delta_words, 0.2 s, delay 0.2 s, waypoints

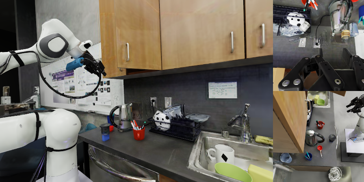R -218 -100 704, 45 63 63, -83 5 55, 49. Camera 377, 0 2 100, 100 4 0

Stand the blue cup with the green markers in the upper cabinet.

R left 30 down 90 away 110 cw 9 tipright 1 open 15
